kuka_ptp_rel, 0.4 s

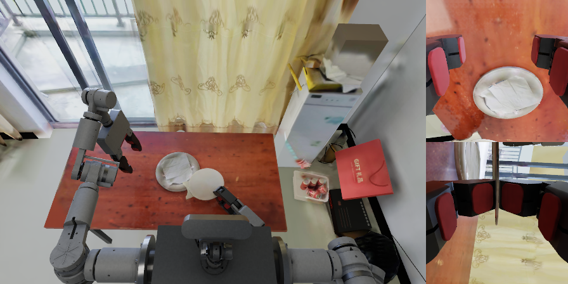R joints -110 55 41 -115 62 -16 -146, 380 -16 123, 74 67 -8, 4 8 100, 2. L joints -164 -84 113 -46 -36 116 -96, 545 406 123, -2 -14 -99, 97 -24 1, 106. Camera -126 23 1295, 56 -2 -83, 0 -100 2

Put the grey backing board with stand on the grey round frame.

R: PTP_REL {A1 1.42, A2 2.36, A3 5.93, A4 -1.15, A5 5.16, A6 10.82, A7 -3.33}
R: GRIP(0.0)
